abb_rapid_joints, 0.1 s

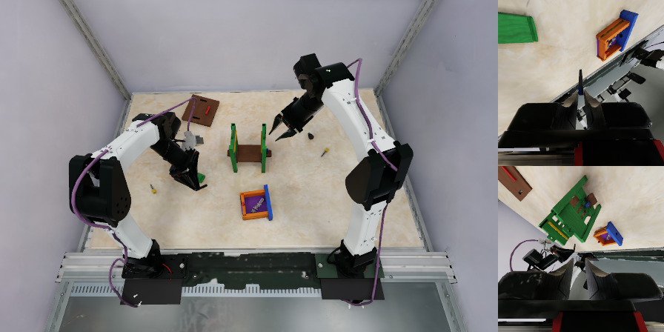R joints 20 112 117 -80 -22 64, 350 -85 234, 9 44 -89, -65 -66 -38, 24. L joints -10 102 76 -73 33 4, 235 175 118, -22 -53 -82, -11 -82 56, 11. Camera -108 -19 862, 48 3 -88, 0 -100 -3
T_ROB_R: MoveAbsJ [19.7,111.8,117.3,-80.2,-21.8,63.9], vmax, fine, tool0;
T_ROB_R: g_MoveTo 23.6;
T_ROB_L: MoveAbsJ [-9.7,101.6,75.7,-72.6,32.8,3.7], vmax, fine, tool0;
T_ROB_L: g_MoveTo 11.4;

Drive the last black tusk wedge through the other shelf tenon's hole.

T_ROB_R: MoveAbsJ [20.7,107.8,113.7,-74.9,-25.8,53.1], vmax, fine, tool0;
T_ROB_R: g_MoveTo 24.0;
T_ROB_L: MoveAbsJ [-12.0,106.2,78.3,-78.4,41.1,14.8], vmax, fine, tool0;
T_ROB_L: g_MoveTo 0.0;
